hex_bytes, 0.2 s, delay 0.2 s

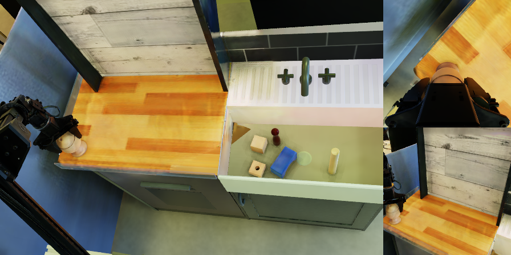R -480 682 342, -1 100 0, 82 1 57, 49. Camera 828, -24 87 43, 97 26 0

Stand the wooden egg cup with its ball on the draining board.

8057FF7A4800800800DCE
